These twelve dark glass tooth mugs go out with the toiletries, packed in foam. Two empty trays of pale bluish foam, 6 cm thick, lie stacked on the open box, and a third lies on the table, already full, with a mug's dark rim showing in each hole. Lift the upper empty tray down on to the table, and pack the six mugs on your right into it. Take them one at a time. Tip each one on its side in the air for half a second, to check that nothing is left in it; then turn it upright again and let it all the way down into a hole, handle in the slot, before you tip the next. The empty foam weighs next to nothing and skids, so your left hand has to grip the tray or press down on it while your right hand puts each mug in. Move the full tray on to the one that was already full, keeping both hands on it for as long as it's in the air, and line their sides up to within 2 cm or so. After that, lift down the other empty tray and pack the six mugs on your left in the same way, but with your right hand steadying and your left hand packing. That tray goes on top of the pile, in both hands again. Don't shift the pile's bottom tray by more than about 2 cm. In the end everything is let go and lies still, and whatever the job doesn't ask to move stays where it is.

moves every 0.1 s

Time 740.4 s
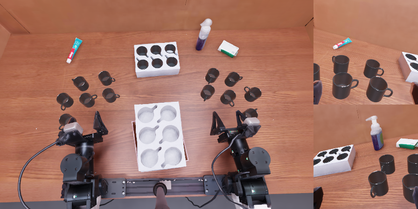C571 R561655297489512599598519509091 L434656298484515598596479519091

L510493493497501496466
L519487486493503492466
L531465475492504488485
L535448468493503484500
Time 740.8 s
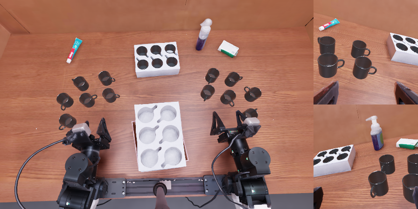C571 R561655297489512599598519509091 L447656292499533594597476509058

L536446465490502483500
L529449466488498483500
L527450470489496484500
L532447475492495481500
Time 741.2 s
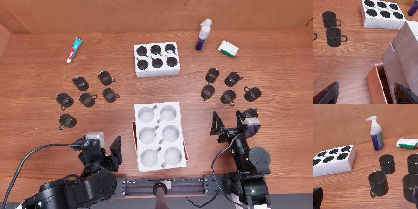C571 R561655297489512599598519509091 L462647275516558580598479495058

L542450475492498479500
L551458471489503479500
L556470466488507485500
L557480462487510492500
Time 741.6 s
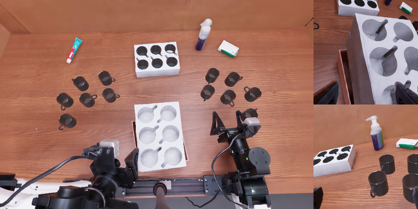C571 R561655297489512599598519509091 L480635264530564570594468489058

L558489459488511500500
L557492457489511504500
L543499470493506506500
L531505482496501506500
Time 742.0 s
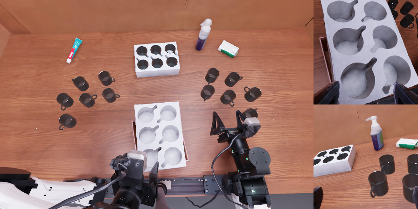C571 R561655297489512599598519509091 L491633256529570565596477483057

L531507482495502501500
L531509482494502498500
L532509482493502496500
L532509482493502496500
L532509482493502496500
L532509481493502496500
L532509481493502496500
L532509482493502496500
L532509482493502496500
L532509482493502496500
L532509482493502496500
L532509481493502496500
L532509481493502496500
L500500500500500500500
hold
L499498499
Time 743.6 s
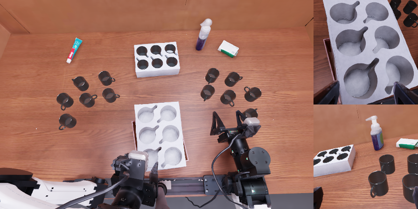C571 R561655297489512599598519509091 L491632256526571566597481483057

L500499498
L501499498
L502499498
L502499498
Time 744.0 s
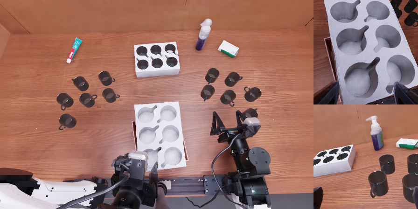C571 R561655297489512599598519509091 L490633256525571565597482483057

L502498499
L502498499
L502498507499500500500
L501498515498500500500
L502498526494500500500
L501498535492502502500
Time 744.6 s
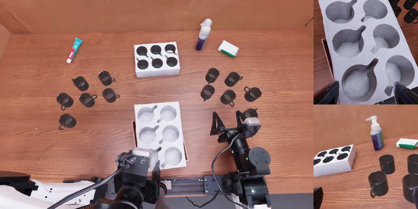C571 R561655297489512599598519509091 L492633257526573564597483481057

L510501544482496501500
L521503553471492500500
L500500500500500500500
L500500500500500500500
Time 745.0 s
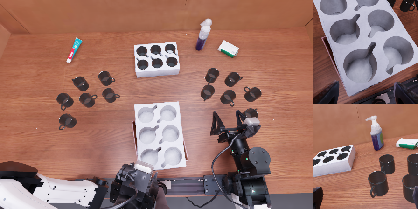C571 R561655297489512599598519509091 L490634251527572564595492469057

L498500507500497501500
L498500502
L499499502
L498499503
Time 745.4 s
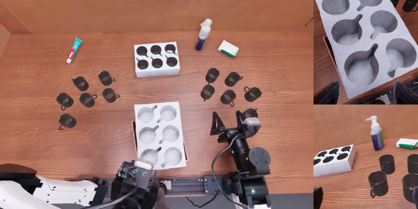C571 R561655297489512599598519509091 L490635251526573563595492471057

L498498503
L492499505500501497500
L487500506498501493500
L476502510496501488500
L471506512495500485500
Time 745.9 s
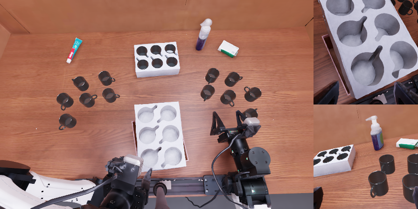C571 R561655297489512599598519509091 L487634253532573561594483470057

L470506522494496490500
L472506530493491497500
L482506535491491507500
L493510534488496515500
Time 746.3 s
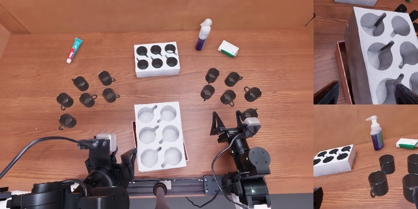C571 R561655297489512599598519509091 L476633266530574561594468493057

L519509523485505515500
L543505512484512511500
L556502506484511506500
L556500506486506503500
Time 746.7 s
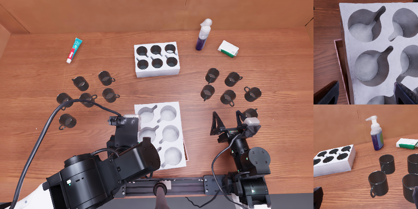C571 R561655297489512599598519509091 L488636272519587546598483493057

L546497506489502501500
L536496504492499500500
L520494501495498498500
L510496500497498498500
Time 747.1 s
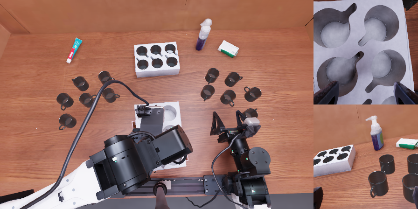C571 R561655297489512599598519509091 L498636274516591538599486494057

L504496498499499497500
L503496498
L502497499
L502497498
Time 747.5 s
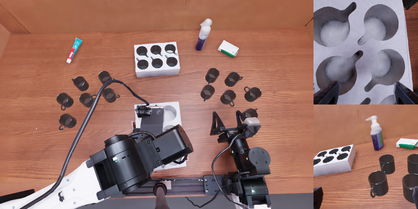C571 R561655297489512599598519509091 L499636274516591538599485495057

L502497499
L502497499
L502497500
L501497500
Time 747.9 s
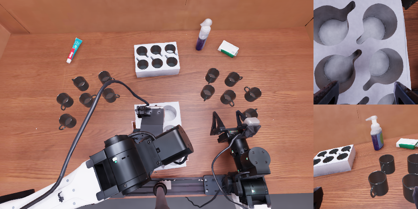C571 R561655297489512599598519509091 L499636273517591538599484495057

L501498500
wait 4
L501512504497498505500
L502526507495496510500
L502533510494495513500
L500535510493495514500
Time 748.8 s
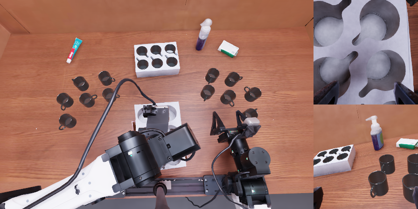C571 R561655297489512599598519509091 L501640274511593535599490497057

L496532510494495513500
L494532510494495513500
L493525507495496510500
L492519504496497508500
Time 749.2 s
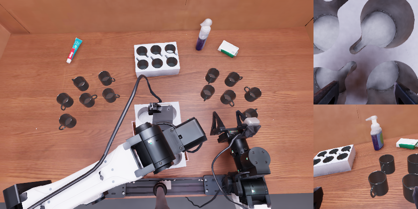C571 R561655297489512599598519509091 L502646277503595532600497500057

L492514502497498506500
L492513501497498506500
L492513502497498506500
L492513502497498506500
L493512501498499505500
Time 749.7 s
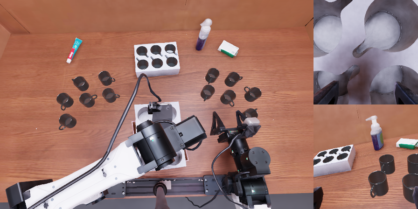C571 R561655297489512599598519509091 L501647277500595531600499502057

L495509499498500504500
L497505499499500502461
L499502500500500501461
L499502500500500501482
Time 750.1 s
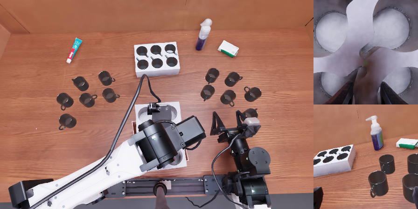C571 R561655297489512599598519509091 L500649277498596530600502502028

L500501500500500500491
L500501500500500500491
L500501500500500500491
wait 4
L500490500
L500479500
L502462508501504499490
L505448516502508497490
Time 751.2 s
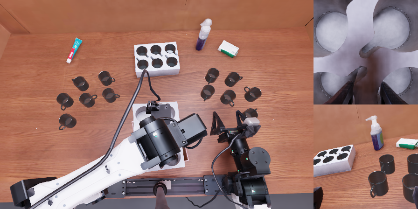C571 R561655297489512599598519509091 L498644277494596527600506502028

L507456536503521495490
L506472549502533496490
L504486555501542499490
L506490553501548500490
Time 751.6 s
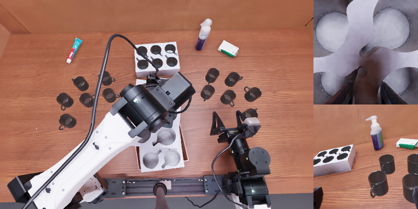C571 R561655297489512599598519509091 L497638294503596527598503480028

L508489550502552499490
L510487548503553498490
L511486547503553497490
L512486547504553496490
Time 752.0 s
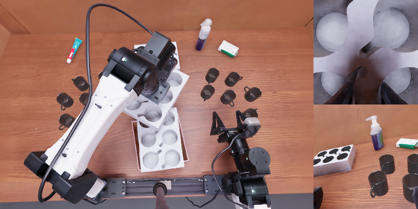C571 R561655297489512599598519509091 L496639310511597522583503445028

L511490545503553496490
L511492544504553495490
L512507541505552494490
L512522537506551493490
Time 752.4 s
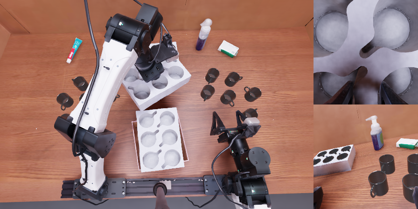C571 R561655297489512599598519509091 L495643328521597510545499411028

L511542521505543493490
L510555509505535494490
L508564497503528495490
L506558491503524495490
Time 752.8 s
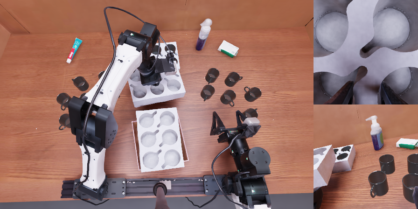C571 R561655297489512599598519509091 L496671332524597501514497401028

L505542494505518494490
L505532497505512494490
L506520499505507494490
L506513500504505494490
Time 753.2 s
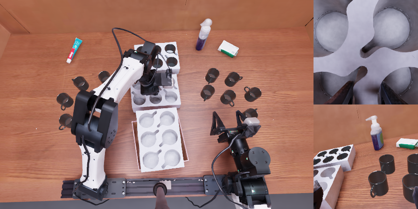C571 R561655297489512599598519509091 L495688331526597500504499400028

L506504501503503494490
L507503500502503496490
L507501500501502497490
L506500501
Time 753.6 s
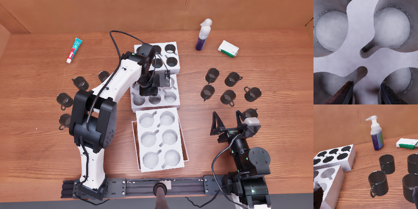C571 R561655297489512599598519509091 L495689331528596501503500400028

L506500501
L506500501
L506500501
L506500501
L506500501
L506500501
L506500501
L506500501
L506500501
L506499501
L506499501
R506502501494504504482 L506500501501501498526
R512505503489507507482 L506500501501501498526
R522504505481514514492 L502490499502501498516
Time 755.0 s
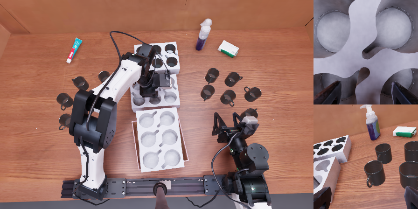C571 R561660297490520597598522505074 L495690332529596502503501400052

R529494506480520518500 L499481499503500497500
R532489508480524522500 L494467498505495496500
R534491509480527523500 L490450500508490494500
R534492510481529523500 L489439500508478490500
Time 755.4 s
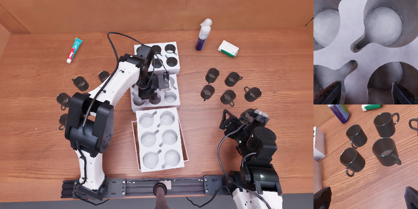C571 R572665298506553585588538470074 L494686329530595505507503400053

R534492511482530523500 L487438500506467488500
R534492511483532522500 L486447495500460486500
R534492512483533521500 L486455492496457485500
R534492512484534520500 L486459491494456483500
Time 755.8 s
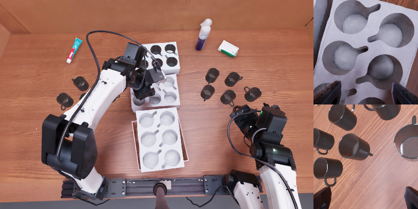C571 R581668299514578561563541434074 L491673327536591519542502409053

R535493513485535519500 L486459491493455481500
R535493514486535517500 L486461491493456479460
R536494514485536516500 L486464491492456478460
R536496514484536515500 L486470490491457476468
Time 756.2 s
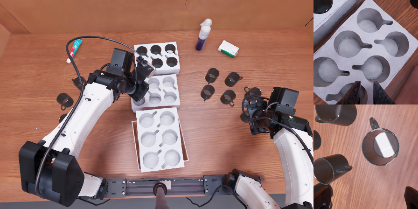C571 R591671300513593533527529408074 L487664324541586530575487435007

R536497515484537513500 L486475490490458475486
R529502513487529509500 L485482489490459474500
R522507512490522506500 L485486489489460473500
R514503508495513502500 L485493488489461472500
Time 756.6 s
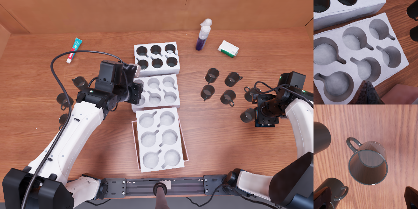C571 R597675302506599512499512401074 L484662321547578541588463470000

R511497507499508499500 L485498489489462471500
R509491506502505497500 L485505488488464470500
R509491506502504497500 L484509488487465468500
R509491506502503497500 L484513487487466467500
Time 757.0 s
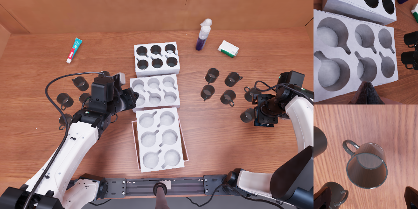C571 R597676302506599510495510401074 L481665319551570551580441501000

R509491506502502497500 L484514487486467466500
R507493505502502498500 L485517487485469465500
R504497502 L485519488485470465500
R502499501 L489520491485477474500
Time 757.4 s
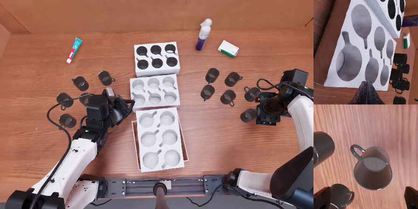C571 R599674303508599512493512401074 L476674315554559560549420534000

L493519494485484482500
L496508501491491490500
L496502502495494494500
L497497503499496497500
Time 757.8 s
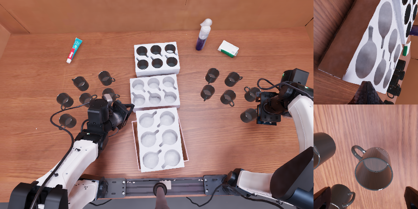C571 R600674303508599512493513401074 L476678313555559559537420547000

L497496503500497498500
L496496503
L496496503
L497496503
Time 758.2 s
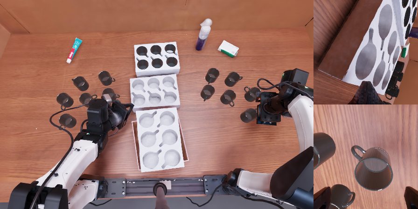C571 R600674303508599512493512401074 L475678314555559559535420548000

L499496502
L499496502
L499496502
L499496502
L500496501
L500496501
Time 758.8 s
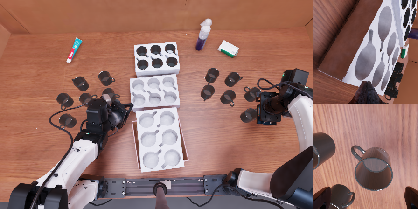C571 R600674303508599512493512401074 L475678314554559560534419548000

L500497501
L500498501
hold
L501499501
L501498501
L500499501
L500498502
L500499501
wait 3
R499515500494499502500 L500505502
R498530500489498505500 L500510502501501500500
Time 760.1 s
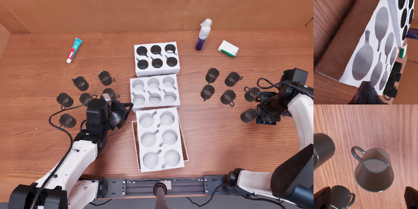C571 R600676303507599509493509401074 L475677315555557561534418546000

R497538498486499506500 L500515500
R497534497487499505500 L500521495497501501500
R498518500493499503500 L500523493496501501500
R499506501 L500525490496501501500
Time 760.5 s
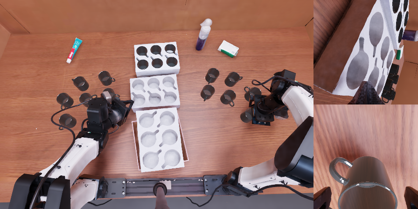C571 R600686303501600496492496400074 L475678317555555563534416543000

L499527488495501501500
R498499501 L499526487495501501500
R498500500 L499526487495501501500
L499525487495501501500
